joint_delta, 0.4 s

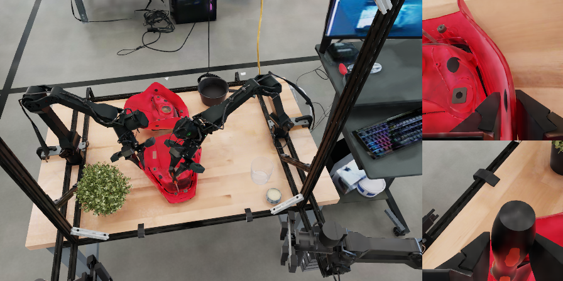R joints 23 113 88 -15 -10 -6, -230 41 168, -42 63 -65, 83 55 -1, 23. L joints -9 82 46 -27 31 73, -142 162 109, -57 -31 -76, -9 94 -32, 6. Camera -888 5 1172, 61 -10 -79, -16 -99 0

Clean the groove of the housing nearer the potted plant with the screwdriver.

R500527546474502497477 L500500500500500500494
